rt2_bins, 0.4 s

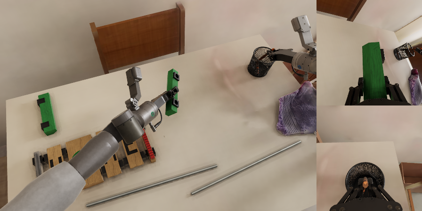R 608 -608 123, 82 -1 -57, -1 -100 0, 9. L 566 -182 116, 56 -71 -43, -28 -65 71, 40. Camera 121 20 811, 50 -18 -85, -33 -94 0

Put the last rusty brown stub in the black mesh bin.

0 128 128 123 128 128 128 255 128 128 128 128 128 128 255
